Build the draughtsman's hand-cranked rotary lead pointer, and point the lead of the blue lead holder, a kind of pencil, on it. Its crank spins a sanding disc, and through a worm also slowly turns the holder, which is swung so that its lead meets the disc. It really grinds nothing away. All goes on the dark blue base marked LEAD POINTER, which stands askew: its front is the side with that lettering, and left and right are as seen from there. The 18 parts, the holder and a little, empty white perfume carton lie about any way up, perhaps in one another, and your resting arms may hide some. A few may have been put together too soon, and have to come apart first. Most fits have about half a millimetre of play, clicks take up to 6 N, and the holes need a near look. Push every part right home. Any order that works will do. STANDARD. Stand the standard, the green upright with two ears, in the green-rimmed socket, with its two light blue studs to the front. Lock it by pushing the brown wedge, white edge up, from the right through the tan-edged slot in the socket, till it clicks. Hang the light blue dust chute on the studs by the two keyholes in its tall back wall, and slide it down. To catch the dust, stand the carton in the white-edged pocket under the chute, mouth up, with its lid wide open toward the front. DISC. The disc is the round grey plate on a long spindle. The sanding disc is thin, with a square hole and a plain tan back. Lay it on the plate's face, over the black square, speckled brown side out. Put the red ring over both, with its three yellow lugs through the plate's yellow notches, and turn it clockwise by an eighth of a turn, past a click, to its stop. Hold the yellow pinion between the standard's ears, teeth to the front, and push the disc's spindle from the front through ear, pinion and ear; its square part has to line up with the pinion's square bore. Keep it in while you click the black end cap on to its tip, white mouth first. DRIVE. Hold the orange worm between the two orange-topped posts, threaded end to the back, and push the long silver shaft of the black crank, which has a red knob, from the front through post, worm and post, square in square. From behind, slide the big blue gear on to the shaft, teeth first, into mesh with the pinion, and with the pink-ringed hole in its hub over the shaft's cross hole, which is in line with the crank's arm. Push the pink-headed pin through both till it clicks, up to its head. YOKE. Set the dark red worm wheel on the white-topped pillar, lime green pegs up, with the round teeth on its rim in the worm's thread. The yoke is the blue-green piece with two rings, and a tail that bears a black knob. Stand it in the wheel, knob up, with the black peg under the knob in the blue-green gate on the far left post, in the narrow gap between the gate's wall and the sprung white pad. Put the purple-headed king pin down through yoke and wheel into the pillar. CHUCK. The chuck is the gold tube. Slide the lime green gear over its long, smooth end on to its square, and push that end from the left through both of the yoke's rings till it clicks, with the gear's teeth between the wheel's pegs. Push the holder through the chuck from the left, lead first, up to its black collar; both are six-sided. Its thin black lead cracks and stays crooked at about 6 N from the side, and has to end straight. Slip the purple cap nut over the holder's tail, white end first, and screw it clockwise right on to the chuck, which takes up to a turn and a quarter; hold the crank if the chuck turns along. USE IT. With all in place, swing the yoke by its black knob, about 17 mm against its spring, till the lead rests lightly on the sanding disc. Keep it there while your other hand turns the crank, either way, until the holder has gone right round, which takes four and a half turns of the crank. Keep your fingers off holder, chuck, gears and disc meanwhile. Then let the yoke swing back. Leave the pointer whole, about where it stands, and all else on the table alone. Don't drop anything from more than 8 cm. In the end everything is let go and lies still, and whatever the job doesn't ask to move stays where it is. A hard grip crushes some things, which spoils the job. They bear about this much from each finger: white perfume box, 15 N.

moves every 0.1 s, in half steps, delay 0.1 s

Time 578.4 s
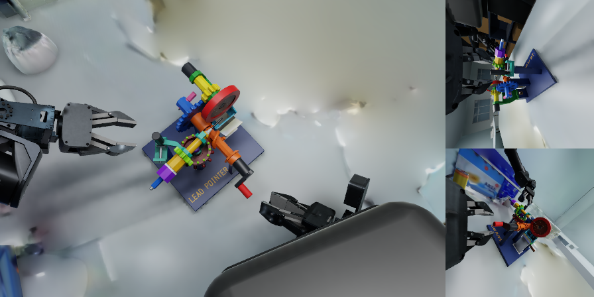C576 R520691266417531546553570548040e622628195 L454673297587549503497500600039e405614217

R504504501
R502504501
hold
hold
hold
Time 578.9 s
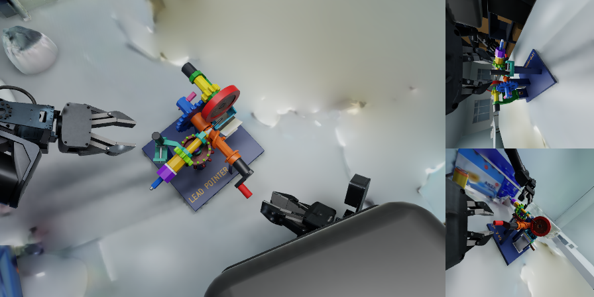C576 R520692266417532546553570548040e622628195 L454673297587549503497500600039e404614217

hold
hold
hold
hold
hold
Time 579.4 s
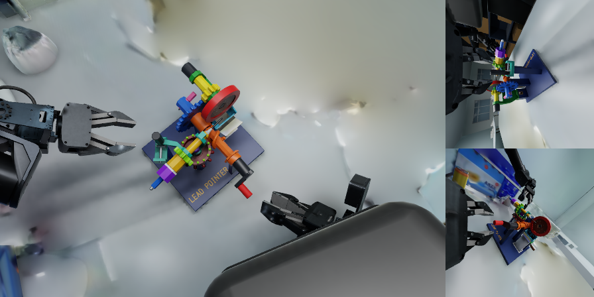C576 R520692266417532546553570548040e622628195 L454672297587549503497500600039e404614216

hold
hold
hold
hold
hold
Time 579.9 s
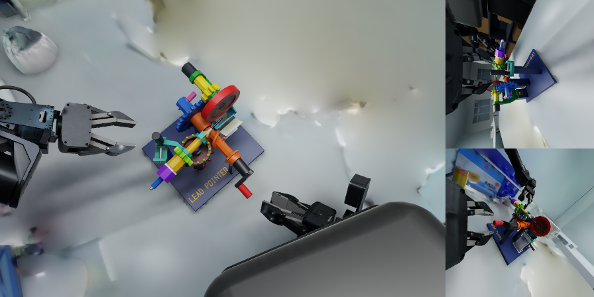C576 R520692266417532546553570548040e622628195 L454672297587549503497500600039e404614216

done
